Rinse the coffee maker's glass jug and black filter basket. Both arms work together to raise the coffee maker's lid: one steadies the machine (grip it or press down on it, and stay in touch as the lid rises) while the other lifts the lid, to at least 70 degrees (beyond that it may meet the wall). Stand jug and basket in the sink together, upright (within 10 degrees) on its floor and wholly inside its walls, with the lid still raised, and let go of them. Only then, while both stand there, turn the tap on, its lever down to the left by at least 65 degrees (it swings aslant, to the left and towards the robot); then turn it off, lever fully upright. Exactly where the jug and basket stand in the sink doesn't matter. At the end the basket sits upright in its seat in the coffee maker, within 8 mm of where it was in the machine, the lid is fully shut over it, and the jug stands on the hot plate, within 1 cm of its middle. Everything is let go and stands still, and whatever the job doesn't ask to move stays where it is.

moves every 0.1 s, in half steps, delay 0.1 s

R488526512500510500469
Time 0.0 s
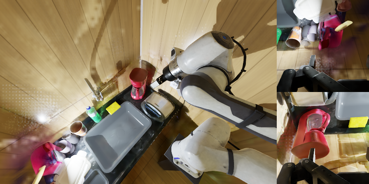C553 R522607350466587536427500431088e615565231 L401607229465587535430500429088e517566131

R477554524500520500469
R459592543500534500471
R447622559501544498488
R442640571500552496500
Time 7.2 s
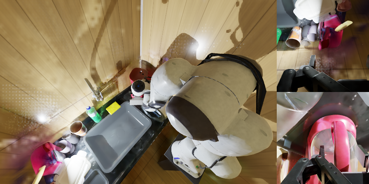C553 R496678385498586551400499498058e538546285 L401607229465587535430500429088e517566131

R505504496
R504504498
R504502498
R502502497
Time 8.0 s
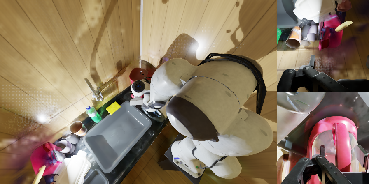C553 R496678384499586550400500498031e538546284 L401607229465587535430500429088e517566131

R500500500500500500461
R500500500500500500478
R500500500500500500478
R500500500500500500478
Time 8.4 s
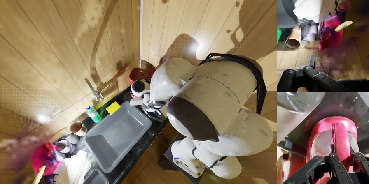C553 R496678384499586550400500498022e538546284 L401607229465587535430500429088e517566131

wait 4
R500494500
R498490499
R494490483500496500490
R488490470499492502490
R480492456499490502490
R477492447500490500490
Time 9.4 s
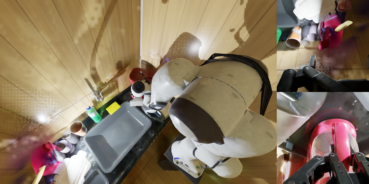C553 R496678380499587550400500496022e540545282 L401607229465587535430500429088e517566131

R469492438502492501490
R463492429502494501490
R456488421
R453484417
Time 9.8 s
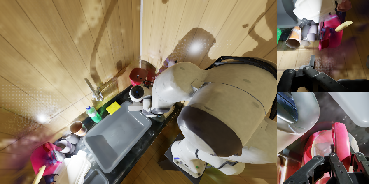C553 R490678367497587548400501492022e544543275 L401607229465587535430500429088e517566131

R449480410503498502490
R444476405503496502490
R437490394505492503490
R428502386505490503490
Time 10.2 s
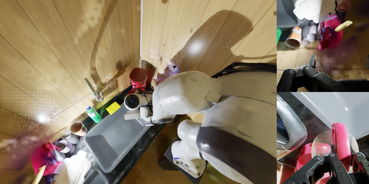C553 R484677352496588547401502488022e547543269 L401607229465587535430500429088e517566131

R425514382507486504490
R426518385508486502490
R425522387510484503490
R423524390512484503490
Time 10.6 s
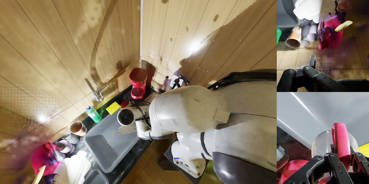C553 R473683326490590543402500478022e547543262 L401607229465587535430500429088e517566131

R424528404514488504490
R421532421519490504490
R425536449519494504490
R429540468519496504490
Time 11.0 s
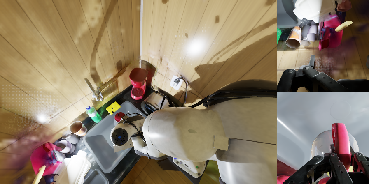C553 R464689308488590541404500472022e543547256 L401607229465587535430500429088e517566131

R433546479519498504490
R433552484516500505490
R432560481516500505490
R430568480513500505490
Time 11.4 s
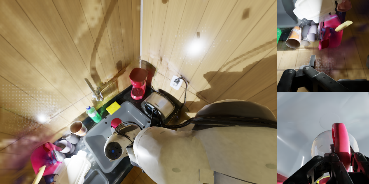C553 R459695301488589543404501471022e537551249 L401607229465587535430500429088e517566131

R432574481513500505490
R434580482511500504490
R444580493510502506490
R454576503509502505490
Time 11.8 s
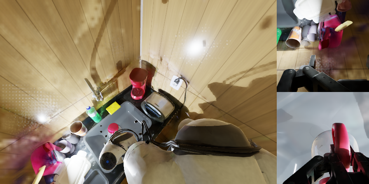C553 R453703295487589545404501471022e530558244 L401607229465587535430500429088e517566131

R464574514509502505490
R471570518507500504490
R474556517506500506490
R477542516506500506490
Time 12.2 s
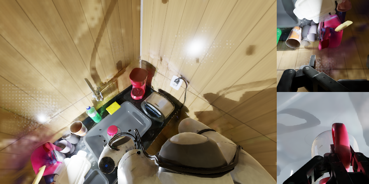C553 R452710295487588546405502470022e524564240 L401607229465587535430500429088e517566131

R478530515504502505490
R479522513504502505490
R478520510504502505490
R480520511504502505490
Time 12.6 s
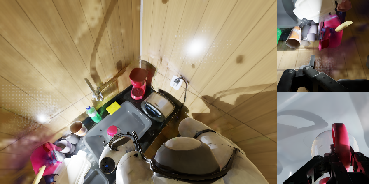C553 R451711295487587547404501471022e522567238 L401607229465587535430500429088e517566131

R484520511
R491520511
R495514509
R500506504
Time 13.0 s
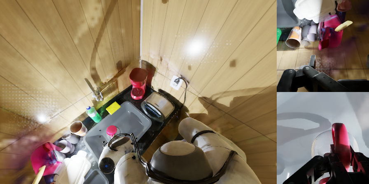C553 R449714297486586548404500471022e521570237 L401607229465587535430500429088e517566131

hold
R505498499
R505498499
R505498499
R505498499498500499536 L500500500500500500460
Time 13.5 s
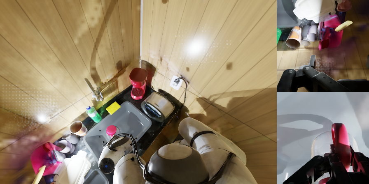C553 R448714297485586549404500471022e520571237 L401607229465587535430500429088e517566131

R505498499498500499536 L500500500500500500460
R505498499498500499536 L500500500500500500460
R505498499498500499525 L500500500500500500460
R505498499498500499511 L500500500500500500460
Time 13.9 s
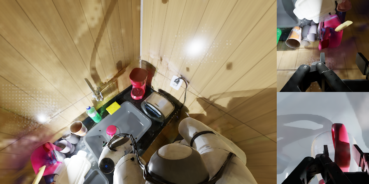C553 R448714297485586549404500471058e520571237 L401607229465587535430500429048e517566131

R505498499 L500500500500500500460
R505498499 L500500500500500500463
R505498499 L500500500500500500478
R505496496 L500500500500500500491
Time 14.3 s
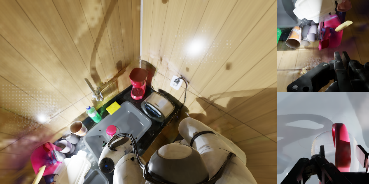C553 R449714297486586549404500471058e520571237 L401607229465587535430500429001e517566131

R505496496
R503496495
R502496497
R500496496
R500496496
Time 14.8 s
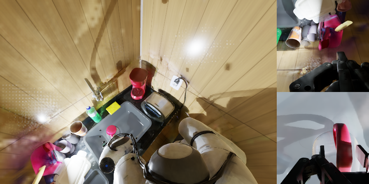C553 R449714297486586548404500471058e520570237 L401607229465587535430500429000e517566131

R501498498
hold
R505476487
R509450473
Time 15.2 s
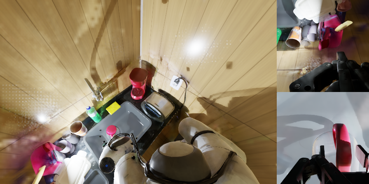C553 R449713296485587547404500471058e523568237 L401607229465587535430500429000e517566131

R513424461
R520406454
R534404474501500498460
R544406496499500497460
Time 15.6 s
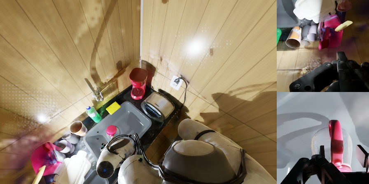C553 R450701290485587548404499471047e531560238 L401607229465587535430500429000e517566131

R563412544499500497460
R575414581499500497462
R583418600499500497478
R583422600497500498486
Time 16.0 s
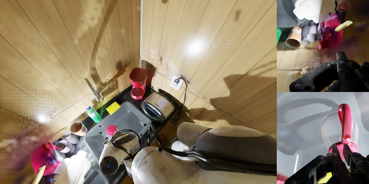C553 R459689301486586549404500471001e542552243 L401607229465587535430500429000e517566131

R581420599 L520520521497508498500
R579416599496498500500 L538538543493516496500
R580408609 L568568577485528494500
R583398620497496501500e612470526 L592590605482536492500
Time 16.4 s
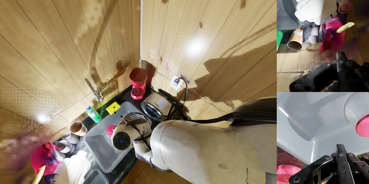C553 R473679317487588546404501472001e554544252 L405611232467588534426498433000e515564130

R582388634496500502500e614476523 L607602623481542489500
R580380644492504502500e614484518 L610608629480544486500
R565376647485514503500e597486529 L610610629480544486500
R550374645477522503500e576490533 L607610630479542485500
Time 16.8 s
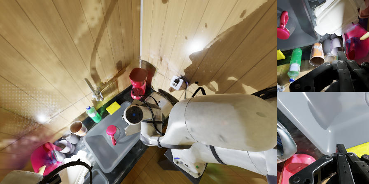C553 R487669336490592539404502473001e566540259 L421626249478593530413495451000e504557133

R527376636468532502500 L607610630479542485500
R504378628460540502500 L607610630479542485500
R486386624451546501500 L606606636480542486500
R474396628443548502500 L604602639483542485500
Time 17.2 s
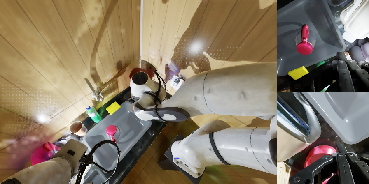C553 R496656354498598520400500492001e571539268 L438643266488597523405496470000e490546147

R467420624453540501500 L601598647491540488500
R466438621464530502500 L600594654497536489500
R468458606480518502500 L596590660505532491500
R473462591489510503500 L594584664511528493500
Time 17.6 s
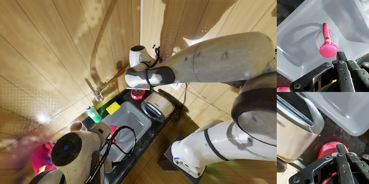C553 R496651371502600497400502509001e565539284 L455658289496597523400499490000e479539174

R475458562498506503500 L592578667519524495500
R477450540 L590574671525522496500
R480446523504502505500 L589572673528520496500
R483444518504502505500 L586570673530518497500
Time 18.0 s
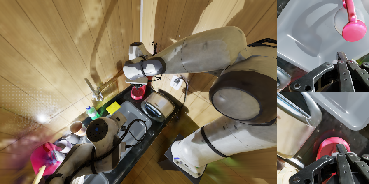C553 R495652375502600495401502510001e561540290 L468668313501593537400500502000e474542198

R484446516504502505500 L578568675530518497500
R484446516504502505500 L573564677530518497500
R486452513504502505500 L561558677530518497500
R493464505 L556552678530520497500
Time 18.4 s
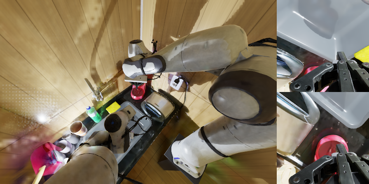C553 R493647378500600496401501510001e562540290 L479677337506586550401501511000e471552220

R498480499 L550548680530522497500
R503492495 L546544682530522497500
R506500494 L540542681531524495500
R506504494 L536540681531524495500
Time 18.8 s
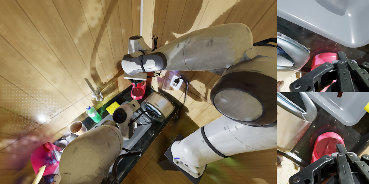C553 R493645378500600496401500511001e562540289 L487684360514578560402501521000e466568237

R506506494 L526534657526522495500
R505506496 L516526635523518497500
R505504496 L509516607518516497500
L507508587514514499500
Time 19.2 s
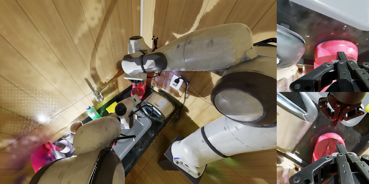C553 R493645377500600496401500511001e562540289 L490688378521572566404501529000e461583247

L505504570510514499500
L503502562507514500500
R496500502 L502502557507514500500
R496500502 L500502556507512500500
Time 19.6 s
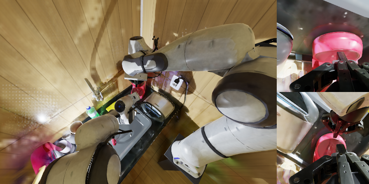C553 R494645377500600496401500511001e562540289 L491689385525570567406501534000e458591250

R496502502 L499506553505512499500
R496502502 L502506552505512499500
L502504540505510499500
L500502528504508500500
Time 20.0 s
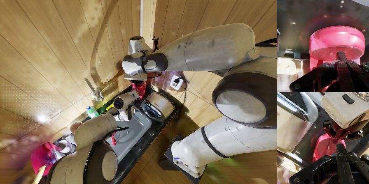C553 R493645377500600497401500511001e562540289 L491690392528568568407501538000e455598252

L500500516504506500500
L501498510
L501494505
L501494505
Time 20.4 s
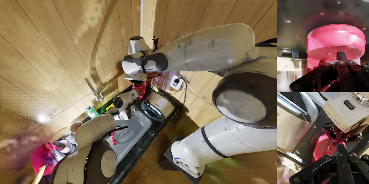C553 R493645377500600497401500511001e562540289 L491691393529567568408501539000e454601252

L500496504
hold
hold
hold
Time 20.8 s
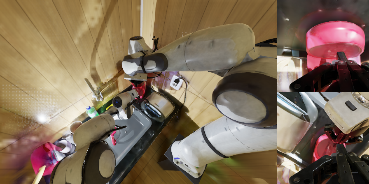C553 R493645377500600497401500511001e562540289 L491690393530567568408500540000e453602252

L503502499
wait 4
L501514503
L501526505
R500500507 L502536504
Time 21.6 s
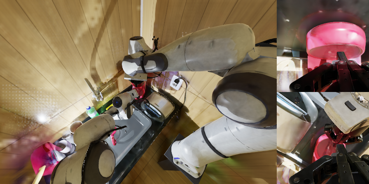C553 R493645377500600497401500511001e562540289 L491692393530567568408500540000e453603252

R502500513 L501540503
R501500519 L502538501
R500502523 L501546494
R499502525 L502552489
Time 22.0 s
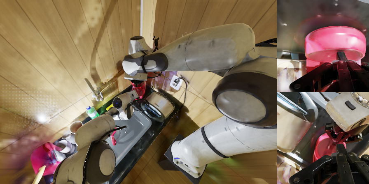C553 R494645378499600497401500512001e562540289 L491693394530566569408500540000e453605253

R497502526 L501558487
R497500526 L500564484
R497500526 L500570484495500501500
R497500526 L499576481492500502500
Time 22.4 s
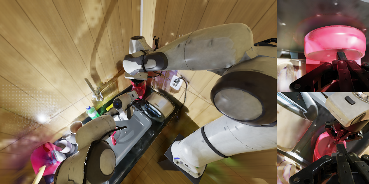C553 R494645380499600497401499513001e562540290 L491693395530564570408500540000e453606253

R498500527 L499582478492500502500
R498500524 L499584478492500502500
R500500521 L500584477492500502500
R499500518 L500584477489502503500
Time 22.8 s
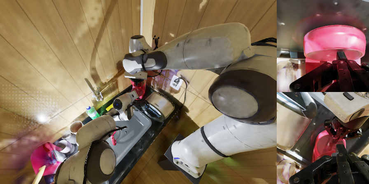C553 R494645381499600497401499513001e562540291 L491693395530563571408499539000e453606253

R501500514 L500584477489502503500
R501500514 L500584477489502503500
R501500514 L498584476487502502500
R502500513 L499584474487502502500
R502500513 L499584474487502502500
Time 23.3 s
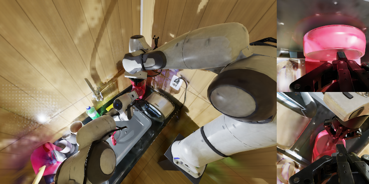C553 R493645381499600496401499512001e561540291 L491693395530563572408499539000e453606253

R502498513 L499584474487502502500
R502498513 L499584474487502502500
R502498513 L499584474487502502500
R504484514 L499584474487502502500
